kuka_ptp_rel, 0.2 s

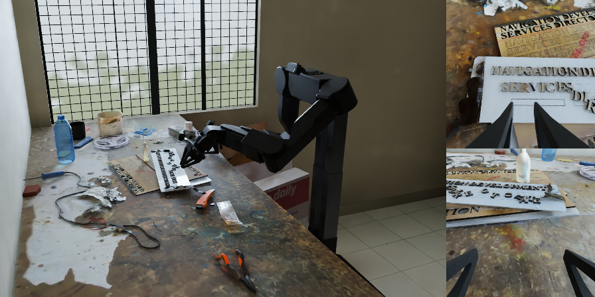R joints 2 6 -3 -112 -6 0 42, 441 -244 43, 93 -1 -37, -1 -100 1, 99. L joints 59 -12 -70 80 52 55 -54, 602 22 84, 69 -10 -72, -11 -99 3, 24. Camera 1046 1679 777, -33 -88 -34, -94 35 0

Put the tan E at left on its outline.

L: PTP_REL {A1 -0.32, A2 -0.29, A3 -0.52, A4 1.58, A5 -0.54, A6 1.34, A7 -0.48}
L: GRIP(24.8)
